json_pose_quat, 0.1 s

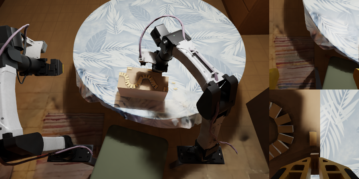R 370 -102 187, 20 20 -96, 98 -12 18, 8. L 279 353 305, 48 -2 -88, 1 -100 3, 93. Camera -112 -23 841, 48 3 -87, 2 -100 -2
{"right": {"position": [0.370, -0.102, 0.187], "rotation": [0.008, -0.733, -0.665, -0.142], "gripper": 0.008}, "left": {"position": [0.279, 0.353, 0.305], "rotation": [0.014, 0.969, 0.007, 0.245], "gripper": 0.093}}

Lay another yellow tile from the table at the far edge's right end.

{"right": {"position": [0.370, -0.101, 0.179], "rotation": [0.012, -0.734, -0.666, -0.134], "gripper": 0.004}, "left": {"gripper": 0.094}}
